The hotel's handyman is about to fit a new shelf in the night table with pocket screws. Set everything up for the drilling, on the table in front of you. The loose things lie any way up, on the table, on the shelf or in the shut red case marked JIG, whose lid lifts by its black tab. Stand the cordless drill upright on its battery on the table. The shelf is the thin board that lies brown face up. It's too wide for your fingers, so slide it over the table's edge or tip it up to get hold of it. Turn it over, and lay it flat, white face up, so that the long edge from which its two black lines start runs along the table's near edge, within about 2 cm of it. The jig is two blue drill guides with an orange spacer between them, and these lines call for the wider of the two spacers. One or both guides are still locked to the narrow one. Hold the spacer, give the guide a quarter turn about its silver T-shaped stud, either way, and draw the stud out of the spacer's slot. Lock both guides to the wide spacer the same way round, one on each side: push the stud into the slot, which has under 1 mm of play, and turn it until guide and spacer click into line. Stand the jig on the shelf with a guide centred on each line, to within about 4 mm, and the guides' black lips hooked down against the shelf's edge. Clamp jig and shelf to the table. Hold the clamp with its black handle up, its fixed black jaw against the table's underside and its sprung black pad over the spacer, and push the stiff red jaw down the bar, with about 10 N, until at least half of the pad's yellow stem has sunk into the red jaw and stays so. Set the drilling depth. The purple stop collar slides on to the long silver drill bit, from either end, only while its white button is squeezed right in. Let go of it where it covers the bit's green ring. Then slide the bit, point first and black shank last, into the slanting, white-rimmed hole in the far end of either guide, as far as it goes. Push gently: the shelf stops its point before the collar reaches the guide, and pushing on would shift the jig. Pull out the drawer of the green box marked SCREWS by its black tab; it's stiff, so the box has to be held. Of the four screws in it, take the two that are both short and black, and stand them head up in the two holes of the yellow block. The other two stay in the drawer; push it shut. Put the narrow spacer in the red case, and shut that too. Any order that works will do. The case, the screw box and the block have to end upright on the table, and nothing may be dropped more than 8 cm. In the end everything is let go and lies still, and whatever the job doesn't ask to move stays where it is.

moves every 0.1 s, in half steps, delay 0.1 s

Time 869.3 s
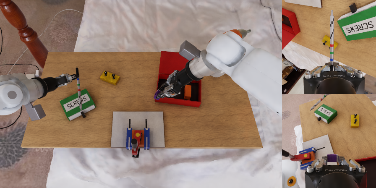C561 R512675350442581501528519594030e605596273 L438673372542559569415552507010e369588248

R491492487497508510490 L545476509509504489492e494520506
R487492487495508512490e505482488 L543476509509504489492e495520508
R483490489493512517490e507480483 L555466516515506485492
R491496491495514514490 L565464516515506483492
R493496492497510510490 L545478509509504489492
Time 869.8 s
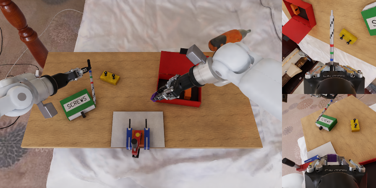C561 R509673347432573505536528589030e609596269 L451665376551545573423561516010e369592252

R489496491495508512490 L545476509509504489492
R483492493495512518490e507490487 L555466514513506485492
R485496493495514518490e509490485 L567462516515506485492
R495502492497508508490 L543476511511504491492e505516522
R490500497495510512490 L545476511511506489492e505520522
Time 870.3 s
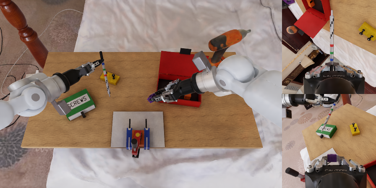C561 R507673346424565509540536584030e612597266 L464658379558531575430567526010e372593259

R486500499493514517490 L551466517513504485492
R486502497493514518490e511508491 L561464518515504485492
R488498497497508512490e502496496 L545474511509504489492
R492508501497508510490 L543478511509504489492
R487508509495514516490 L555466516515504485492
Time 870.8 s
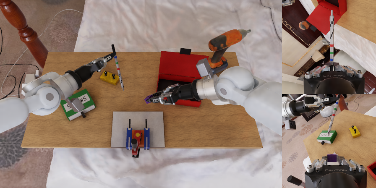C561 R504673346417555515544545578030e614599264 L475651383563516576440572535010e375597266

R488514507493514517490 L563468512513506485492
R490508505495508510490 L545478509509504489492e514522527
R491506509497508510490 L528498498506502496492e505522516
R489506513499508510490 L523514486504502498492
R493512511497506508490 L523516482
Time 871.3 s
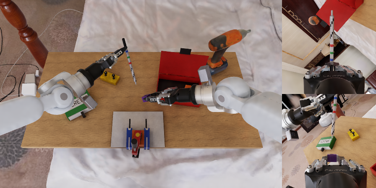C561 R502677348414546520546554571030e615604264 L485648383566505575447573542010e379601272

R493506511499506508490 L523514482502502498492
R493504511500506506490 L519508487
R494502506498504506490 L515508487
R494500504498502506490 L513504489502502498492
R495502508498502504490 L513506489e498518504
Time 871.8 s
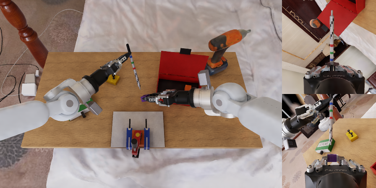C561 R501679350412542523546558568030e615607265 L488651381566503575448573543010e379603274

R493502509500504504490 L515508489e498520504
R492500507500504504490 L510502493
R496498500 L504500496
R496494502
R496494502
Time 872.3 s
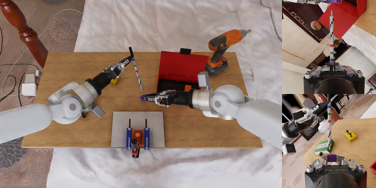C561 R500680351412541525546559566030e615608266 L490653379567503574448574544010e379605274

R498494502
R498494500
R498496500
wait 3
R496490502502498502490
R492480505502498504490
R495482510
R495486512
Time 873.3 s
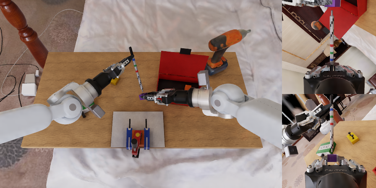C561 R499677352411539525544559567030e615608266 L491652379567502574449573544010e379605274

R497488514
R497488514
R497490514
R495490514
R495490514
